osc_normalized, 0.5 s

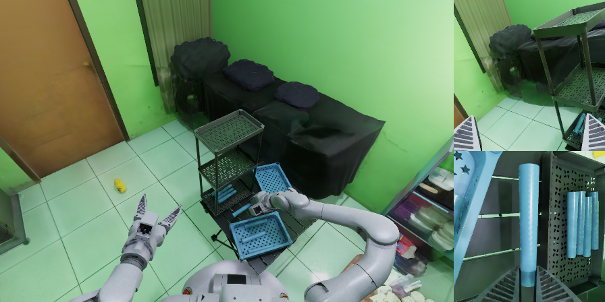R 548 -61 89, 42 35 -84, 65 53 54, 15. L 290 291 486, 94 -1 -34, -11 -96 -27, 119. Camera -125 59 1187, 70 2 -72, 5 -100 2

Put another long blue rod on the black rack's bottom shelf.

[0.137, 0.108, -0.045, 0.003, -0.005, 0.002, 1.00, 0.000, 0.000, 0.000, 0.000, 0.000, 0.000, -0.98]
